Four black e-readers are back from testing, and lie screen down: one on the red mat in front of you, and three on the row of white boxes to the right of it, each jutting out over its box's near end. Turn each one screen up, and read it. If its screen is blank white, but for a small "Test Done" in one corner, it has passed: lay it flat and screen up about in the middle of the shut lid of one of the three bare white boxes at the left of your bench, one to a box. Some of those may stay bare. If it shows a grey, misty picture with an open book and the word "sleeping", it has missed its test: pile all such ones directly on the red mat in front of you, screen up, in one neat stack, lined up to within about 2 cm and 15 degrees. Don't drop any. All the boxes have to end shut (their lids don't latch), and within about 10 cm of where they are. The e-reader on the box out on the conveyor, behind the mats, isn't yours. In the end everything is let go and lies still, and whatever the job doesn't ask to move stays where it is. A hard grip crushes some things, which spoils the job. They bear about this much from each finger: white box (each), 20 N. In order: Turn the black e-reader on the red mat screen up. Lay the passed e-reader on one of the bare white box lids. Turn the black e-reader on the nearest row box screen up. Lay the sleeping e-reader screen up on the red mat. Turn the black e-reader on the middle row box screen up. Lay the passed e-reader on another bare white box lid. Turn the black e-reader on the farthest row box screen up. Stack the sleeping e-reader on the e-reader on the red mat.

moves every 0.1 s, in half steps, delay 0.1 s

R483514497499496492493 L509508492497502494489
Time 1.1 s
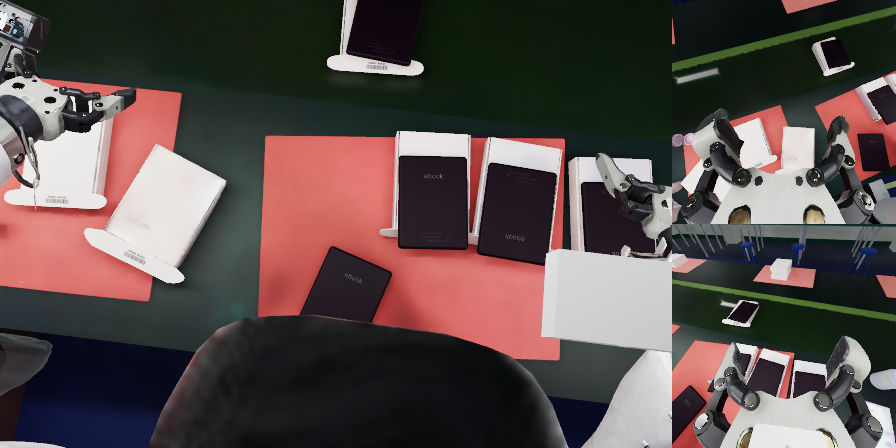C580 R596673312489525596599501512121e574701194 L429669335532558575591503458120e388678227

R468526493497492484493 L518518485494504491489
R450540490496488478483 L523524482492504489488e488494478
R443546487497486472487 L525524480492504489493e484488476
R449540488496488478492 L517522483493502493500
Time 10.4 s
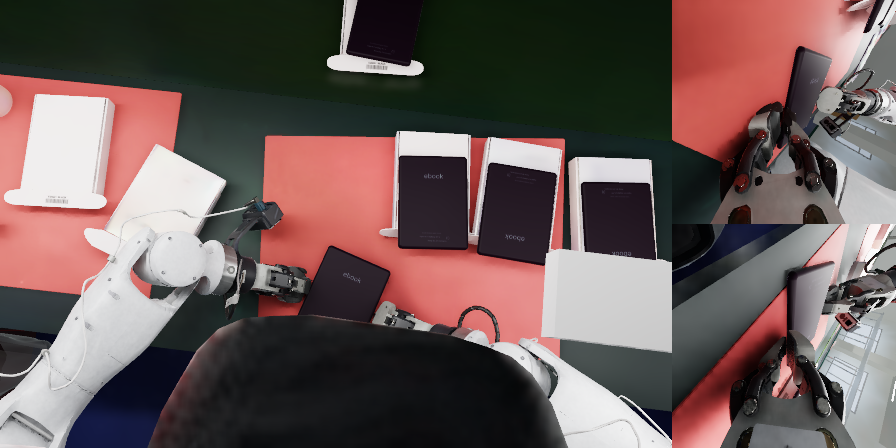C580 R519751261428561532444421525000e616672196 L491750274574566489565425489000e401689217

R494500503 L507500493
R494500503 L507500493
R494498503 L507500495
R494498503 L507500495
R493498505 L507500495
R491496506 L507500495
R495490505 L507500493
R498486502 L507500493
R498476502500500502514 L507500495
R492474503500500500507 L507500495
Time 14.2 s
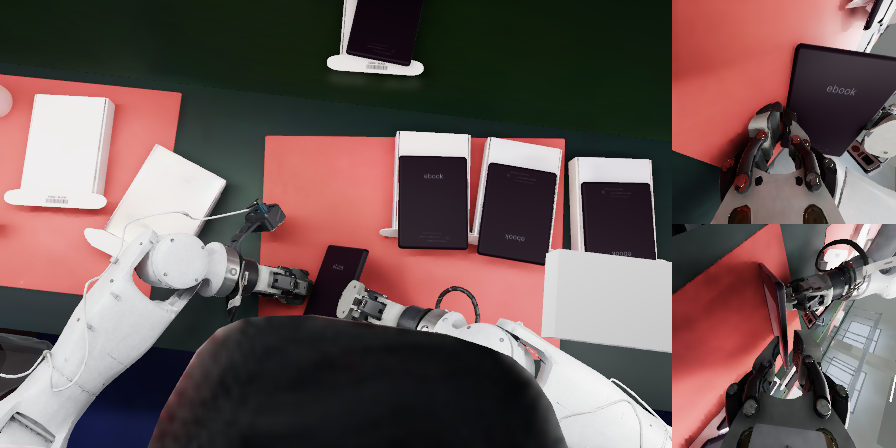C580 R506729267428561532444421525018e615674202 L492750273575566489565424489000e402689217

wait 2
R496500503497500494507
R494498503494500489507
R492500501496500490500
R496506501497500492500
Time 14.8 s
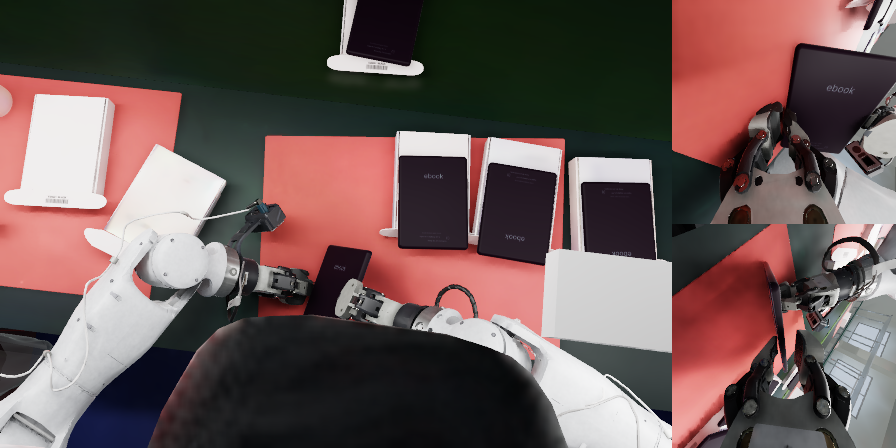C580 R506729268431566531440425528024e613675203 L492750273575566489565424489000e402689217

R500512498497500492500
R504510497497500494487
R508510497497500494487
R510512496497500492491
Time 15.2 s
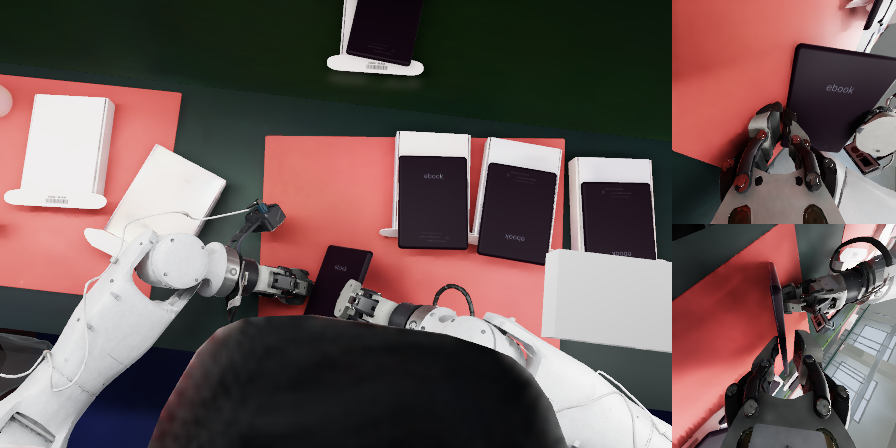C580 R506731267435570529436429529017e612677205 L492750273575566489565424489000e402689217

R508510497497500492500
R502504498497500496489
R500498500500500500489e506494509
R500498498500500502492e505492507
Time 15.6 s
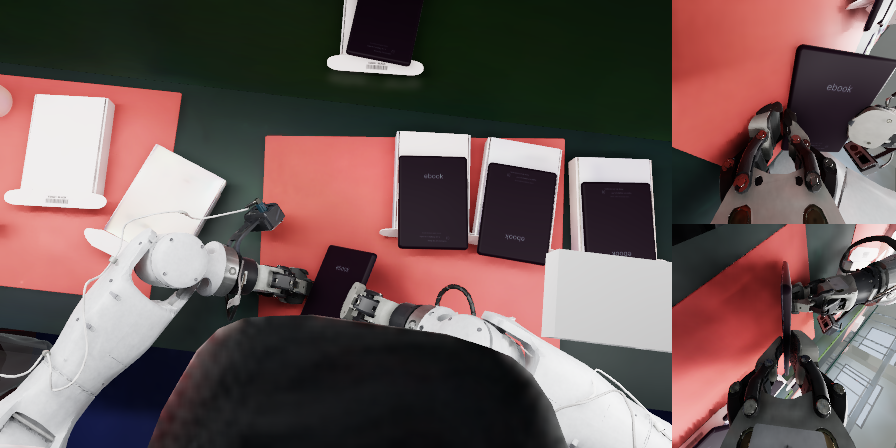C580 R508733267438573528434432530009e612677206 L492750273575566489565425489000e402689217

R500500498500498500492
R500500500500498500492
hold
hold
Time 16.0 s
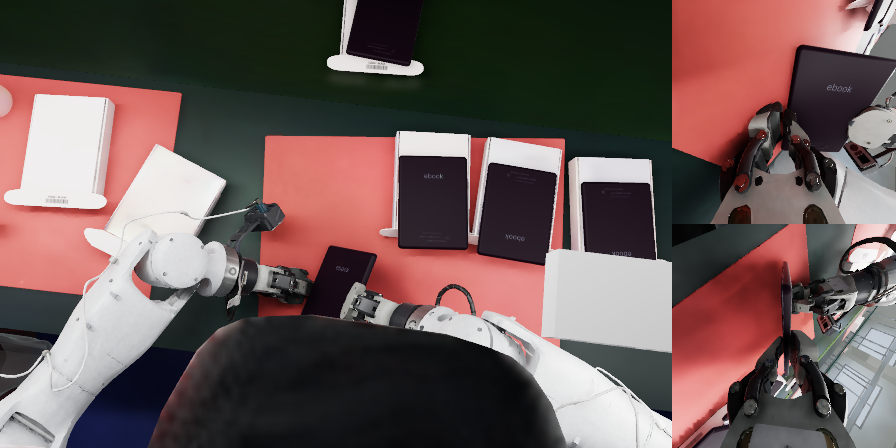C580 R508733267438573528433432530009e613676206 L492750273575566489565425489000e401689217

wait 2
R506476497 L484482501500500500514
R513452494 L466464504500500500507
R513418506501504506492 L438446516502500500506
R513400516502508512492 L424434521
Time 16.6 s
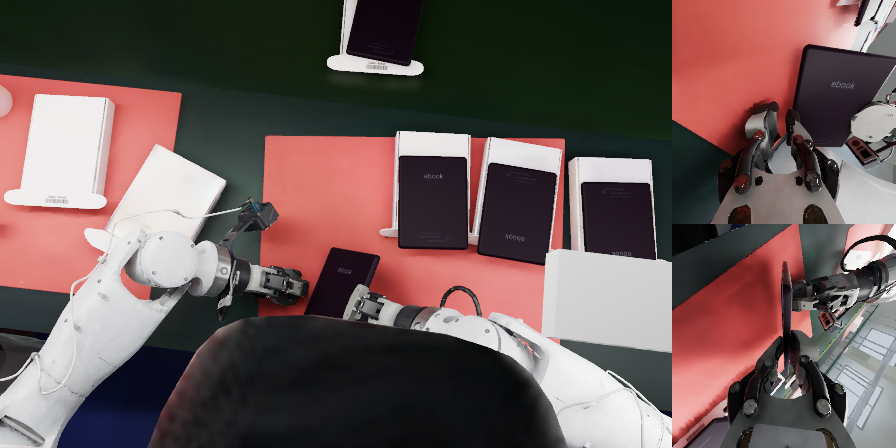C580 R509727266437573527434431531009e614674206 L488745273575565488564424489007e398687216

R500422535503512518492 L426442529503494495506
R487456545501516520492e502498510 L434454531505490491506
R483474543499514520492e496504513 L442466528503490493500
R479480546500512522492 L445468534504488489506
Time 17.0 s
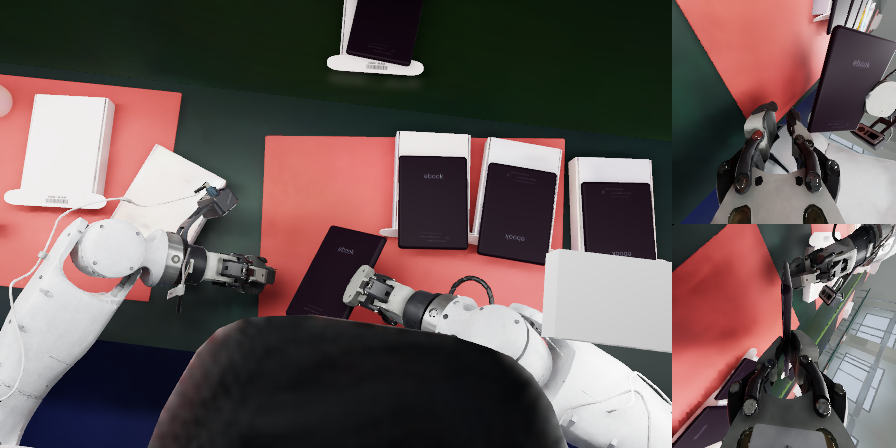C580 R508714272431564533447424536009e616672206 L476734277579561491560420491012e391681214

R476484553498516527492 L444466540506486485505
R479488544497514521492 L447478535504486489500e476478492
R481488542500514522492 L447478537504484487505e480480491
R476484549501516530492 L444474542505482483505
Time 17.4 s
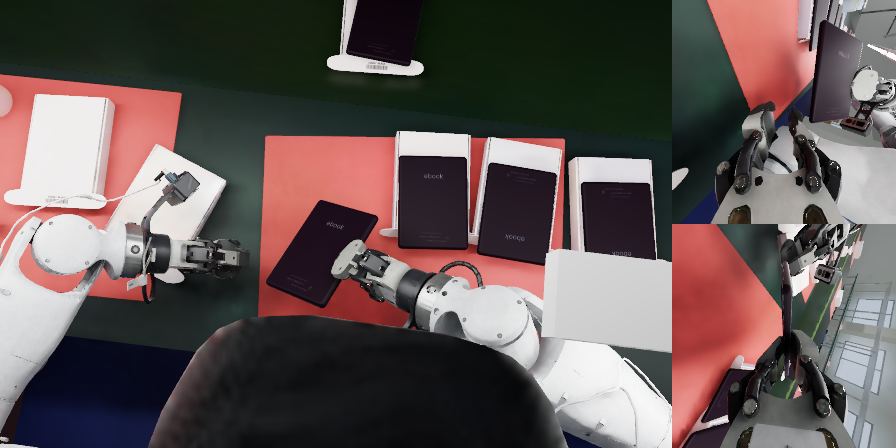C580 R503710281425552540464417541009e612677207 L467727284586551500551414493017e387678211

R486494535499512520492 L457484534504486489500
R489492530501514520492 L463484531506486489505
R486484537505520528492 L462476537509484482500
R486488535507522531492 L462476539509480480507
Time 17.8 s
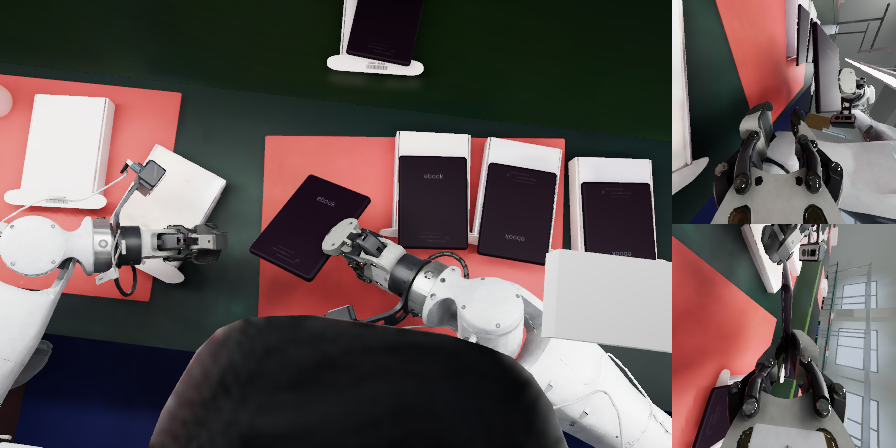C580 R500708288422540547480412543009e609680206 L460723289590543509543410494023e386677209

R487490531507522531492 L471476533509480480500
R492492526509522529492 L482478525511482482505
R494490525511522529492 L489478522511482482500
R495492521512524526492 L497480517511482482500
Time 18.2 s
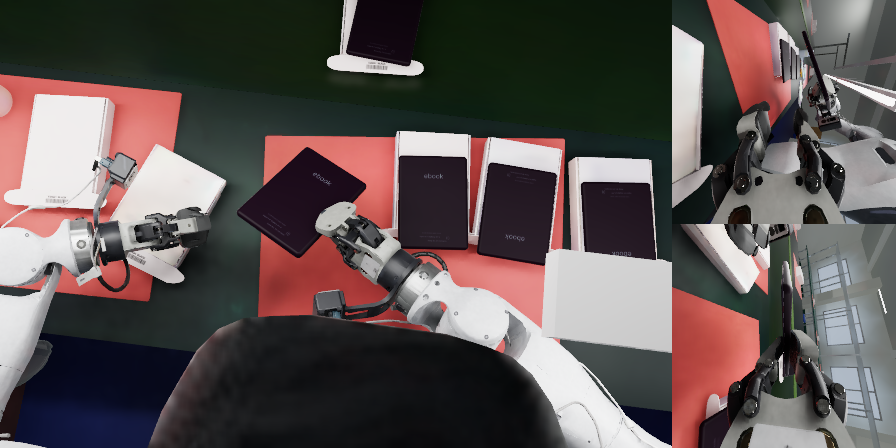C580 R497704296425516564511407536009e602687201 L456717296593526525529405491031e390679205

R497492517514524526492 L500482514512484484500
R494494511516522526492 L504482512510486484500e517510481
R496494513516522524492 L508480511510486484500
R496494513518522523492 L513484506510486486500
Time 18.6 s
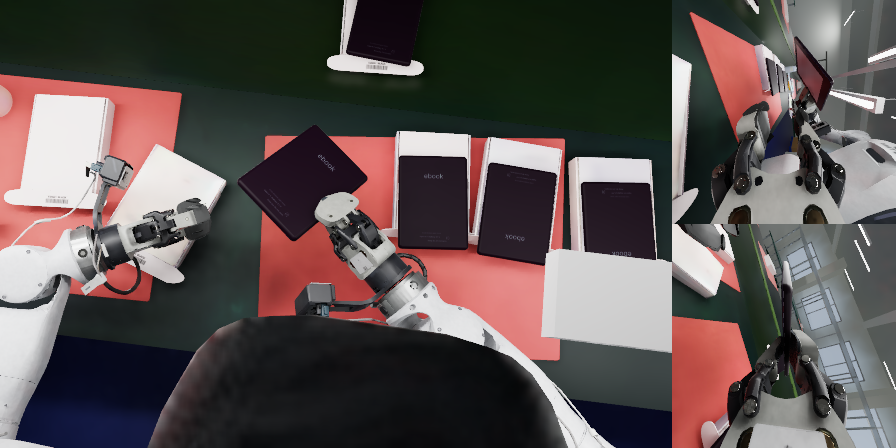C580 R497702301436494577533408521009e593693197 L457713298592512536518403486031e394682201

R496492515520522523492 L517482503512486486500
R494494513520522523492 L519482503512488486500
R492492515522522521492 L519484503510488488500
R491498508490498550492 L517486503510488488500
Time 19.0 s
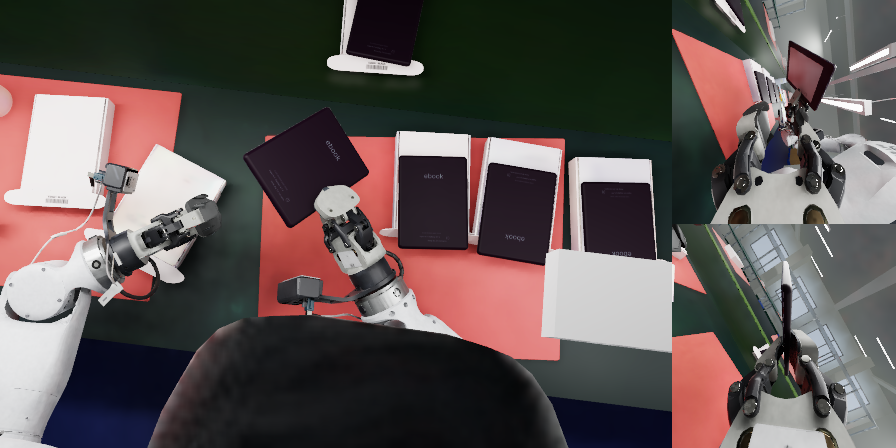C580 R497699304453472584550413500009e583698196 L461709299589500545510403480031e400684196

R492502501464476575492 L516486501510488488500
R500494500475480555492 L508494501505494495500
R500492500473478559492 L508492501505494495500
R500496500459468582492 L511488502509492492500
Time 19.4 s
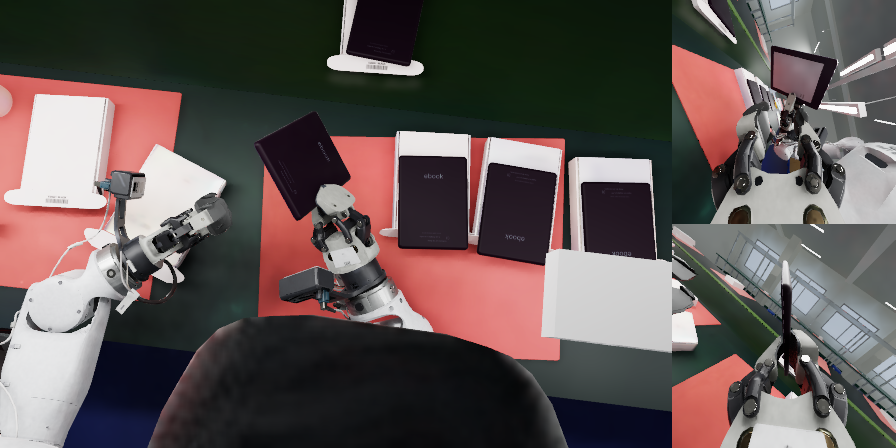C580 R496699305456469584580444521009e578699196 L464707299586491550505403475031e405686194

R502494500455466593492 L514488502509490490500
R502492500455468593492 L512490502509490492500
R502494502453468593492 L512490502509492492500
R502496502456470586492 L511490502507492493500
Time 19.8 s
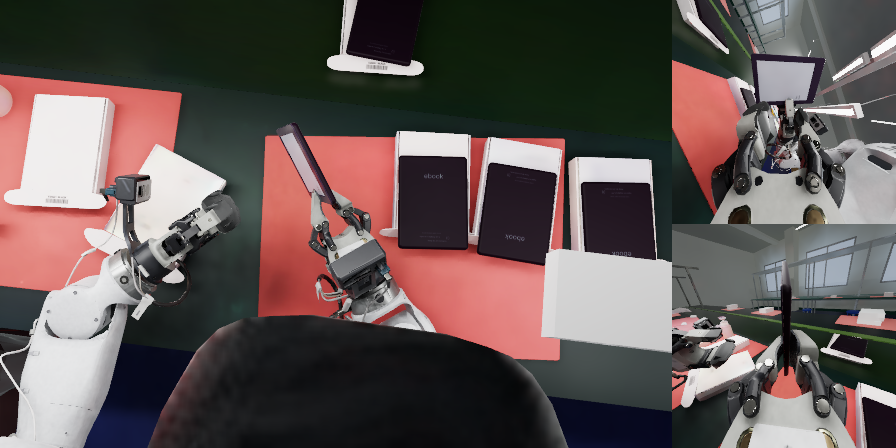C580 R495698304456469584585515550009e576700193 L467704300582483555501405469031e410688192

R504494501474482553492 L505496503503494495500
R502496500474482551492 L502496502504496497500
R500498500465474569492 L504496501506494497500
R500496500473480557492 L504498501504494497500
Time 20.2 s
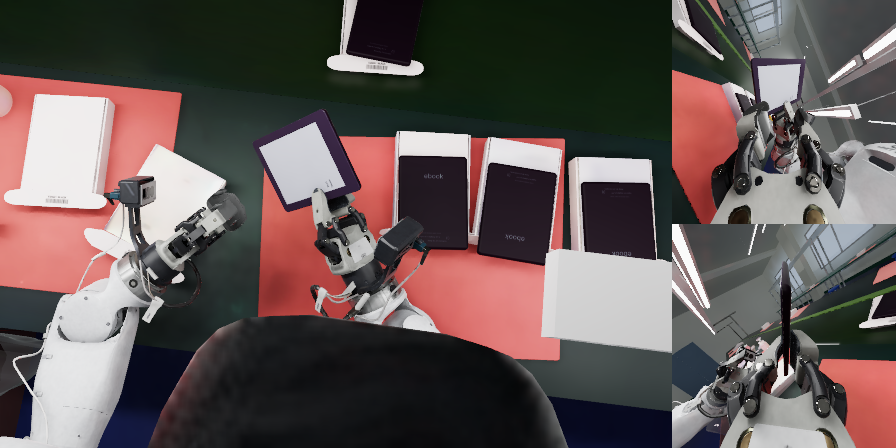C580 R496697304457469585556564552009e573700190 L469703300579478557498406465031e414689191

R500496502468478562492e480502489 L504498501503496495500
R498498500457468582492 L504494501505494495500
R500494500474480553492 L503498504504496497500e526506496
R498496500494496513492 Le518504499
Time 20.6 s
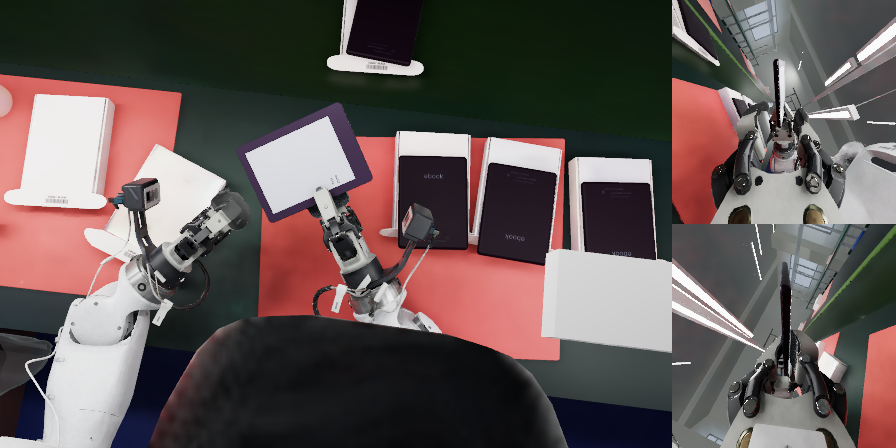C580 R497697304457469585508592538009e570701188 L471702300577473558497407462031e417690190

R496498501 L495502505
L494502503
L496502503
R498496498 L496502503
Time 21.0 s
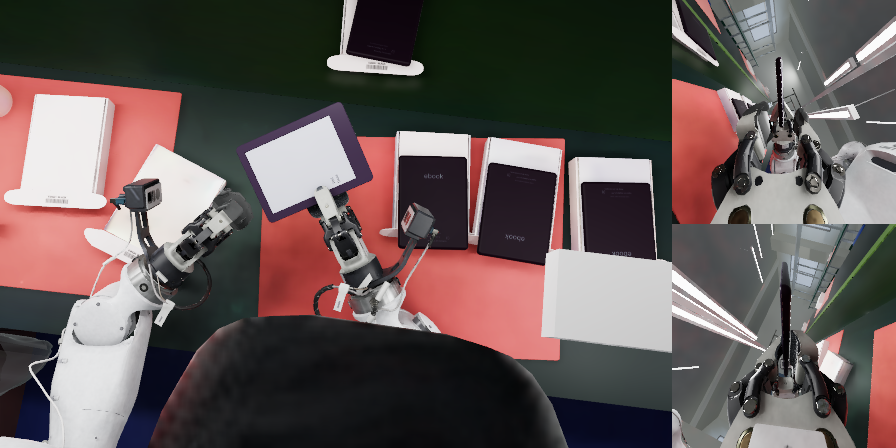C580 R497697305457469585505593536009e569701188 L471702300576473559496408462031e419690190

R498496498
hold
hold
hold
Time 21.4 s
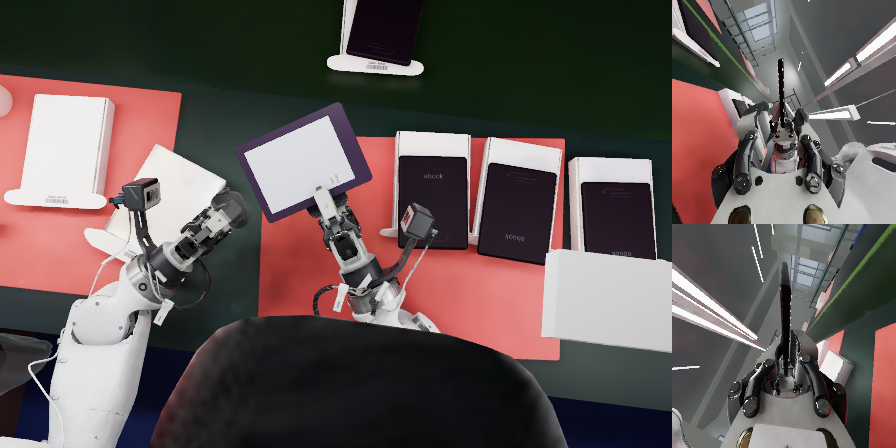C580 R497697304457469585505593536009e569701188 L470702300576473559497408462031e419690190

hold
L510494511
L520490521498504502500
L517488517
L518488513
L520492511
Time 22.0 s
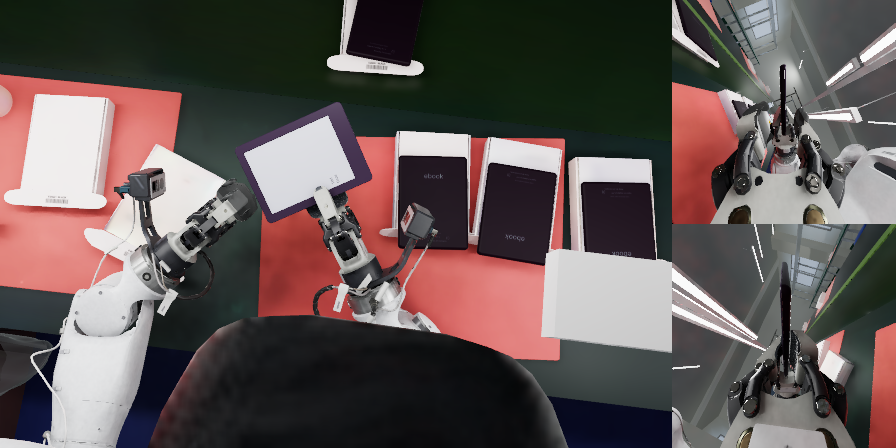C580 R497697304457469585505593536009e569701188 L472701303577475558497407463031e419691192

L520488511
L516490510
L514490510
L512492508
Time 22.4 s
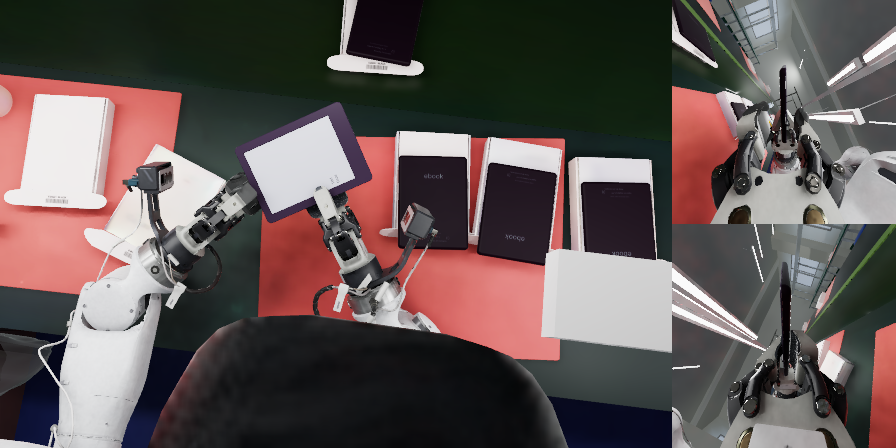C580 R497697304457469585505593536009e569701188 L476700305578475558498407463031e421692194

L511492506
L513492506e517506505
L513492506e517506505
L507494505502500498468
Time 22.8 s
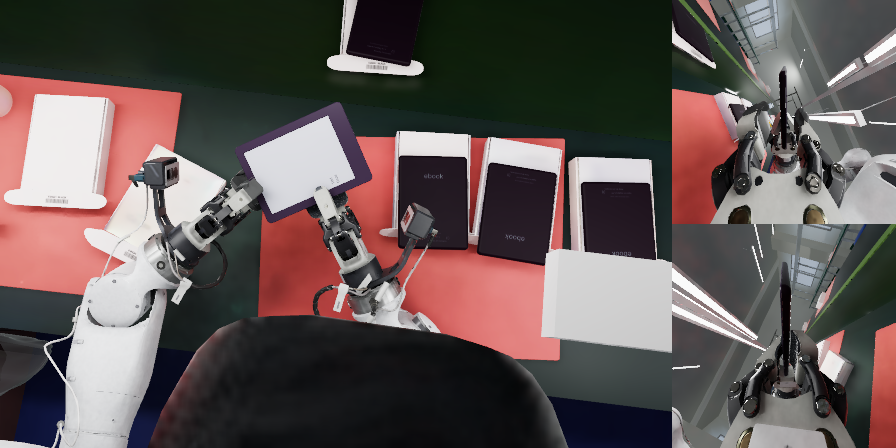C580 R497697304457469585505593536009e569701188 L478700306578475558498407463031e422693195

L500496502502500500468
L500498500500500500481
L500498500500500500492
L500498500500500498492
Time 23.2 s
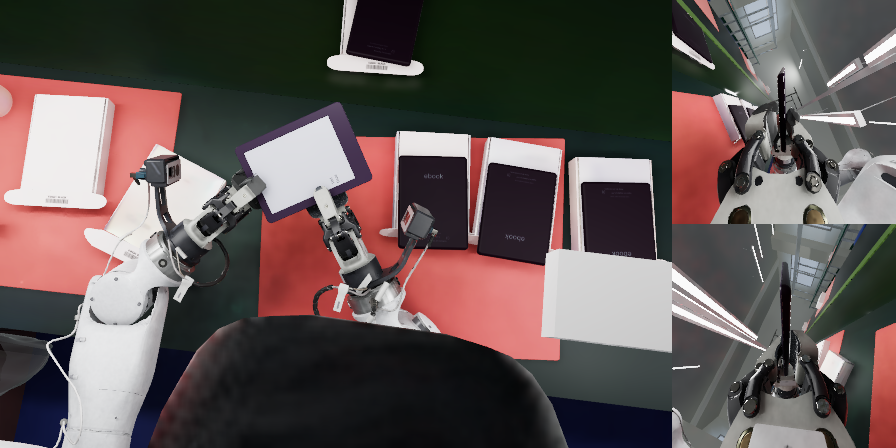C580 R497696304457469585505593536009e569701188 L478699307578475557497407463009e423693195

L500498500500500498492
hold
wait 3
R500502500500500500526
R502502500500500500526
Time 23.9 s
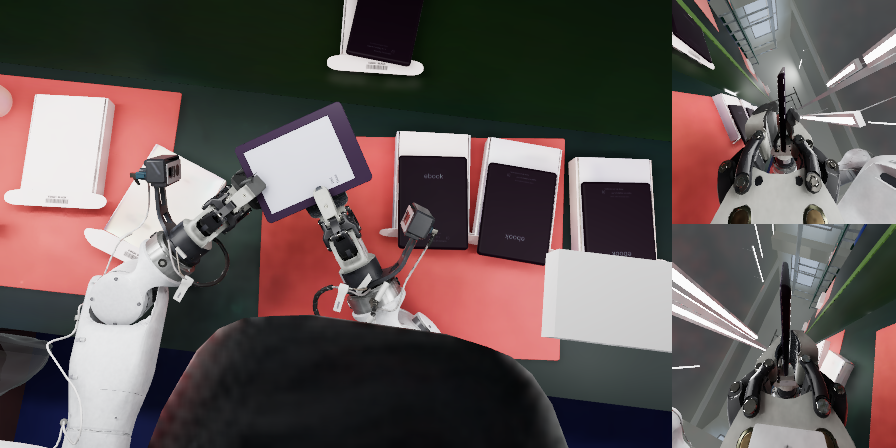C580 R497696304457469585505593537011e570701188 L478699307578474558497407463009e423693195

R505506493500500500520
R508508488500500500505
R518516464 L486506488500498502492
R530522446 L468512479
